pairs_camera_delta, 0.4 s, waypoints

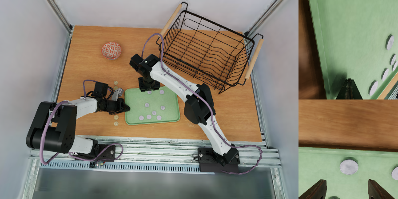R 0 -55 836, 0 33 94, 99 -13 4, 44. L -113 49 833, 72 16 68, 69 -26 -67, 0. Camera 823, 1 -31 -95

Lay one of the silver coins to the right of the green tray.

R: position x=+0 y=+12 z=+32 rotation rx=-0.1 ry=+0.1 rz=-0.1 grip=+1 | L: position x=-4 y=+7 z=+7 rotation rx=-1.3 ry=-2.0 rz=+0.6
